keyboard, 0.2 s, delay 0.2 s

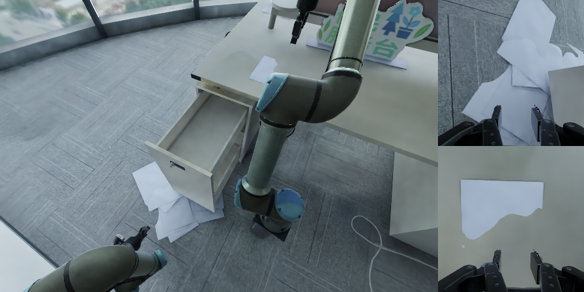R 324 449 812, 0 100 0, 47 0 88, 40. L -412 1147 143, 14 81 57, 48 -56 68, 40. Camera 1365, 0 85 52, 100 0 0

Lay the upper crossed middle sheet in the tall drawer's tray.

L> a11 f13 w17 k3 q7 l4 x1
